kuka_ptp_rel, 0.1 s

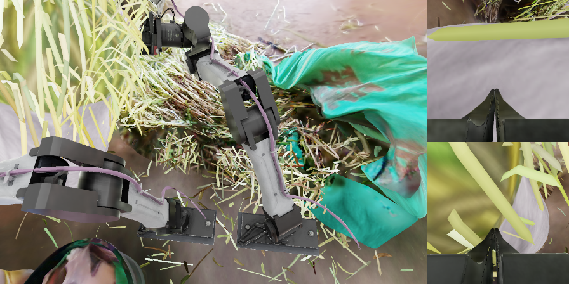R joints 32 134 109 57 -68 72, 372 292 437, -22 95 20, 70 30 -65, 0. L joints 100 97 92 -39 59 -9, 76 556 411, 78 52 -36, 59 -40 70, 0. Camera -85 2 842, 45 8 -89, 10 -99 -4

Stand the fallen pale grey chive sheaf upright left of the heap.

R: PTP_REL {A1 0.25, A2 -0.53, A3 -0.34, A4 -0.78, A5 0.43, A6 -0.63}
L: PTP_REL {A1 0.08, A2 0.36, A3 0.48, A4 -0.26, A5 -0.08, A6 -0.23}
